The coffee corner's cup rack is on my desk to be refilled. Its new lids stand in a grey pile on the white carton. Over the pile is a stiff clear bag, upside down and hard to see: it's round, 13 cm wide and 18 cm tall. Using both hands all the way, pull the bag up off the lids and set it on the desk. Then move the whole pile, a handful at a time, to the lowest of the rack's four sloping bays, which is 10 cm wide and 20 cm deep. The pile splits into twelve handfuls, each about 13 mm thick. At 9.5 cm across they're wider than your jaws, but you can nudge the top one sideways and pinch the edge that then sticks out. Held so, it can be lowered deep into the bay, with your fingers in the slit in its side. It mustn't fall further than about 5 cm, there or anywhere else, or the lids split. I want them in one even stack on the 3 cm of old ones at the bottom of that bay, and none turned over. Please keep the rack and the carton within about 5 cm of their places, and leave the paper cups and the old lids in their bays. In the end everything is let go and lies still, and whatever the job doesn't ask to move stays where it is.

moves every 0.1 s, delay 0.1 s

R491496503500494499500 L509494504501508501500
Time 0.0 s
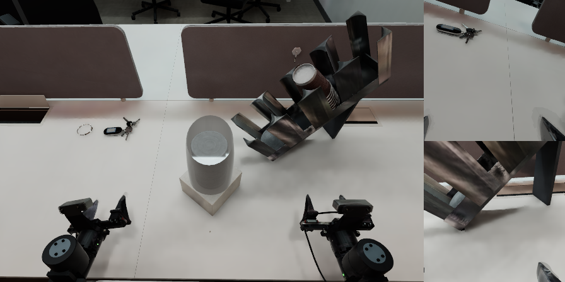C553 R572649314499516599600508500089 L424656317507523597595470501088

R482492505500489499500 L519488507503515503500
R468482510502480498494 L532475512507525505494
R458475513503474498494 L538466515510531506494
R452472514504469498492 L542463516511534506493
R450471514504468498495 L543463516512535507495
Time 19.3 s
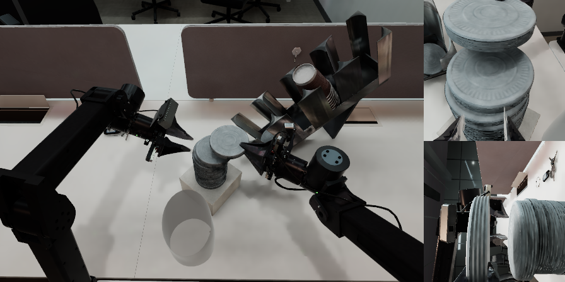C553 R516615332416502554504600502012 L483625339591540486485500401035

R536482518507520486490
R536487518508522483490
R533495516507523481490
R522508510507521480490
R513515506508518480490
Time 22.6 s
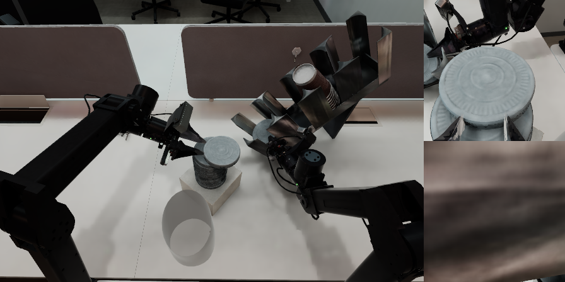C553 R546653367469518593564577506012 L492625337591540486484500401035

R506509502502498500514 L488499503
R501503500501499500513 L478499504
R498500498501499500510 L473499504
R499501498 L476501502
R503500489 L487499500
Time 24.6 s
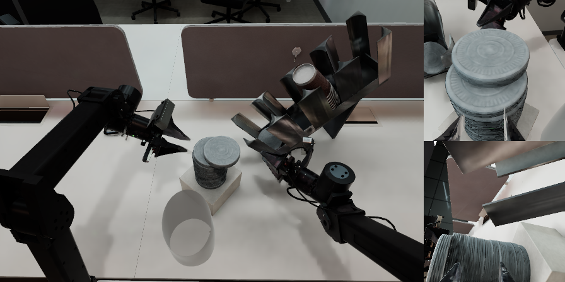C553 R530635337426509566522597511031 L481625339591540486485500401035

R471477474488483516500
R480481481492488512500
R490492490495494507500
R496497495497498503500
R499501498
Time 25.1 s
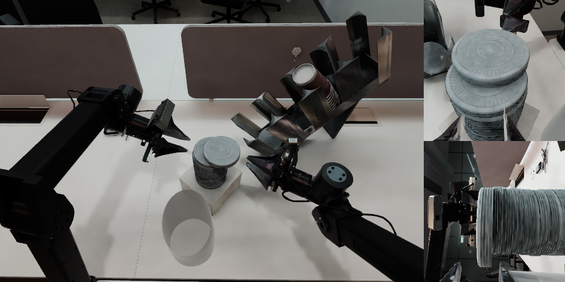C553 R519626328413500548501600502031 L481625339591540486485500401035

R500502499
R500503499
R500503499
R500503500
hold
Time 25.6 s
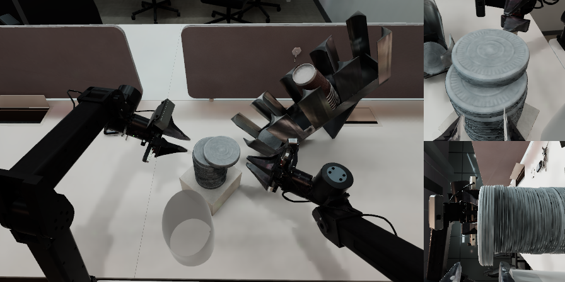C553 R519626327412500548500600500031 L481625339591540486485500401035

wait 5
R490500504
R481500509
R477497512
R478495513
R488495509503501501470
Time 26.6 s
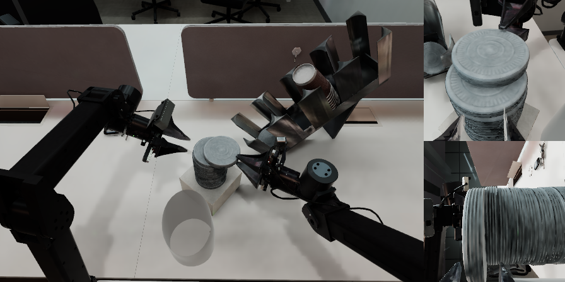C553 R512628330412502548501600497031 L481625339591540486485500401035

R497495504503500501470
R500496501502500500484
R500498500501500500487
R500498500501500500488
R500498500501500500488
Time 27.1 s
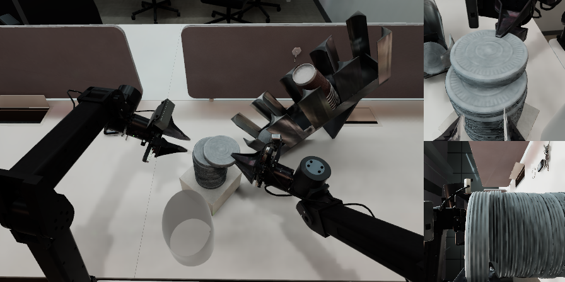C553 R510627332412500548500600499014 L481625339591540486485500401035

R503490499
R506483498
R511478499502503498490 L500503501
R513480500503505496490 L500507502
R519481504505510493490 L500509503
R523482508507515490490 L500509503500500501500
